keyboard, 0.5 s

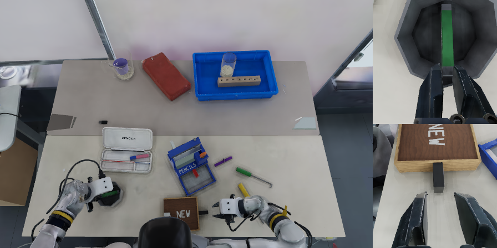R 103 990 108, -79 62 -5, -6 1 100, 26. L -316 985 161, 18 98 8, 39 1 -92, 10. Camera 1039, 0 91 42, 100 0 0

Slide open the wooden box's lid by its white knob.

R> x1 L> s1 z15
